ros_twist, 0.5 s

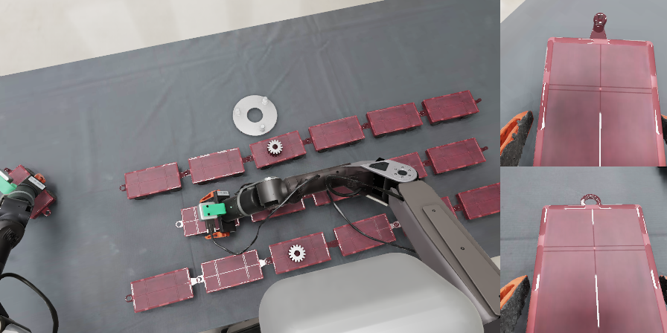R 360 162 34, 5 76 -65, 100 -7 0, 93. L 571 639 33, 53 36 -77, 55 -83 0, 93. Camera 214 82 923, 28 -8 -96, -26 -97 0

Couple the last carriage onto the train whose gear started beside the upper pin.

right_twist: {linear: {x: 0.004, y: -0.002, z: -0.003}, angular: {x: 0.01, y: 0.00, z: 0.00}}
right_gripper: {position: 0.062}
left_twist: {linear: {x: 0.000, y: 0.000, z: -0.001}, angular: {x: -0.01, y: -0.01, z: 0.00}}
left_gripper: {position: 0.061}
